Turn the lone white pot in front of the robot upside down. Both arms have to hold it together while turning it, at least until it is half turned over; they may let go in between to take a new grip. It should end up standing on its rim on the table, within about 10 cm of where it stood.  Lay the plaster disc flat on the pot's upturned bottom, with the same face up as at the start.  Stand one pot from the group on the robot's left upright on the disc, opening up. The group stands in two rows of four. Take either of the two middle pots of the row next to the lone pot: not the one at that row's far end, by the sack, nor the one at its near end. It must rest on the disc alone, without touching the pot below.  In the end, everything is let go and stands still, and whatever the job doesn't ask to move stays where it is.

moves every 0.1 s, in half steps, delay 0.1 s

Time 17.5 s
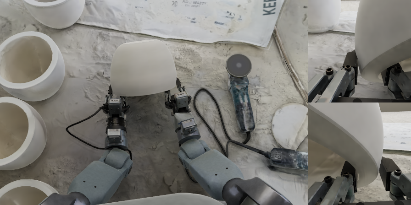C571 R512780368475512596597498525027e557699246 L463778360494511599600504506025e443698236

R502496504 Le491498507
R504500502e509496509 Le491498507
R504500500e513496510 Le491498507
R504500500e515496512 Le491498507
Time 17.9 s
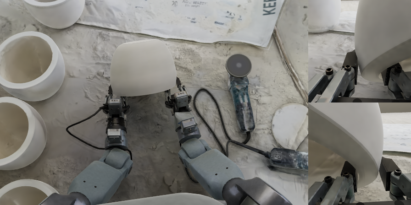C571 R512779368475512596597498526027e557699246 L463778360493511599600504506026e443698236

Re513496510 Le491498507
R502498502e513496510 Le491498507
Re511496509 Le491498507
Le491498507
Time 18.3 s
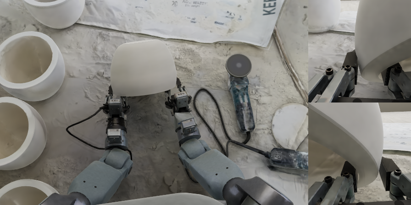C571 R512779368475512596597498525027e557699247 L463778360493511599600504506026e443698236

Le491498507
R504500500e511496507 Le491498507
R504502498e513496510 Le491498505
Re515496510 Le491498505
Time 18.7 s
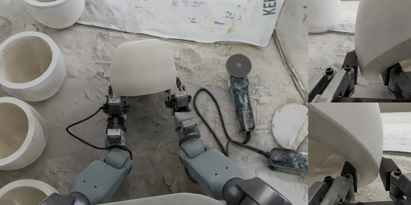C571 R512779368475512596597498525027e557699247 L463778360493511599600503506026e443698236

Re513496510 Le491498507
Re513496510 Le491498507
R502502498500502502508 L500500498500500500508
R502504496 L500502496
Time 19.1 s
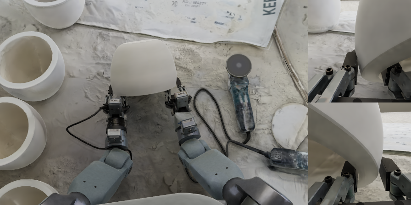C571 R512779369475512596597498525027e557700246 L463778360493511599600503506026e443698236

R505510489 L501508490
R502518480496500500500 L500514484
R503522474e511500493 L500520480496500500500
R501526472494500499500e515500496 L499524478
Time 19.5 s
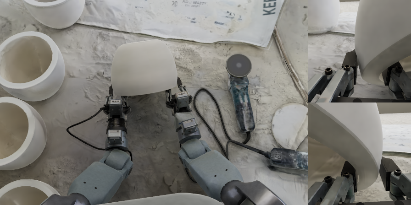C571 R513779368476511596597499525027e556700245 L463778359494510599600503505027e443699235

R499528472494498497500 L497528475494498499500
R497526473494498499500 L495528475494498499500
R499526474494500499500 L497526477494498501500
R497526473494500499500 L494522481494496501500
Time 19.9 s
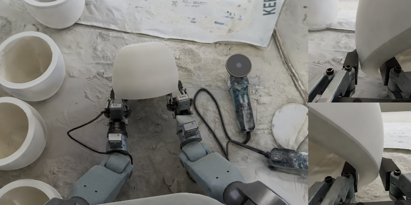C571 R514780366476512596597499524026e557700244 L464780356495511599600503505025e443699234

R497526471494500499500 L494522481494496499500
R497526473494500499500 L492524481494498499500
R497522477494498499500 L492522483
R494518483 L491520487
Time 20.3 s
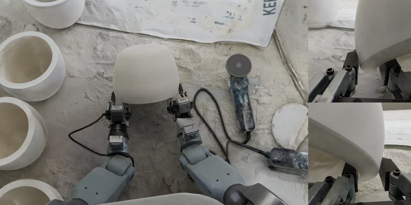C571 R514782364476513596597499524026e557700243 L465781355495512599600502505024e444699233

R496518483 L491518489
R496518485 L491518491
R496518485 L491518491
R496516485 L489518491
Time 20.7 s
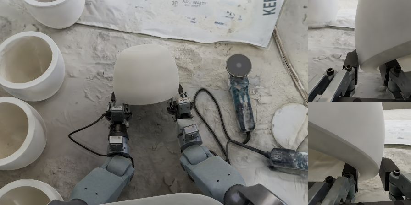C571 R514783363476514596597499525026e558700243 L465781354495512599600502505025e443699233

R495512489 L491516491
R497508494 L489514491
R496506496 L491512493
R496504496 L491512493
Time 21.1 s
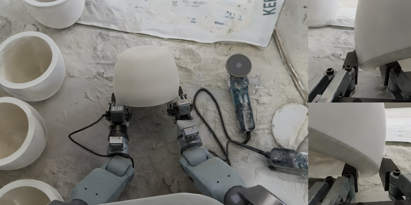C571 R514784362476515596597499525026e558700242 L465781354495513599600502505025e443699232

R496504498 L491512495
R496502498 L491512495
L491512495
L491510495
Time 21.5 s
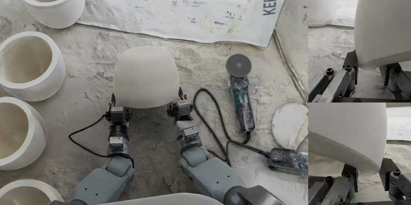C571 R514784362476515596597499525026e558700242 L465782354495513599600502505025e443700232

L491510495
L491510495
L490510497
L490510497
L491510495
L491510495
L490510497
L490510497
L491510495
L491510495
R501504494498500500500 L491514489494498501500
R502508486494500499500 L492518481492498501500
R502506486496500500517 L492516481494498501518
R503500492500500500517 L493512487496498500518
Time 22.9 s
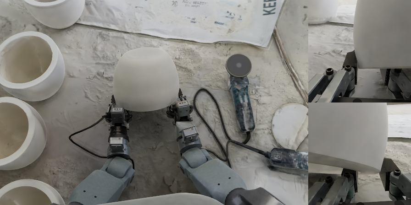C571 R514786359475519595597499525029e559700240 L464784351494516598600503506030e442700230

R504494502502500500513 L496502498500500500513
R503488508 L505494507
R503488508 L507492507
R503488508 L507492507
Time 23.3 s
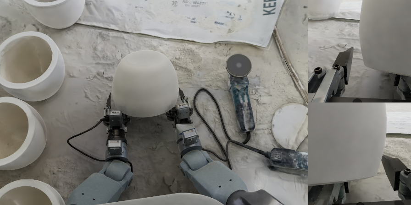C571 R514787359475519595597499525042e560701240 L463785350493517598600503506042e441700229

R503490506 L507494505
R506488487498500500500 L510492485496502500500
R508486469494498499500 L510490465492504499500
R508486453492496499500 L512484451492506497500
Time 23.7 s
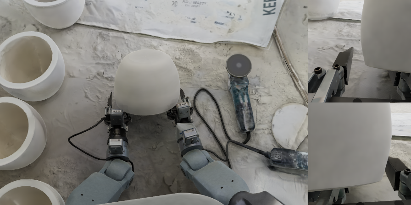C571 R514785358475519595597499526042e563700237 L464784349494519598600504505042e439700227

R504488448490494499500 L514482451492506497500
R500486450490494499507 L520480454492506497507
R502486450490496499507 L519480456493504495507
R498492447488494499517 L521484456490506497517
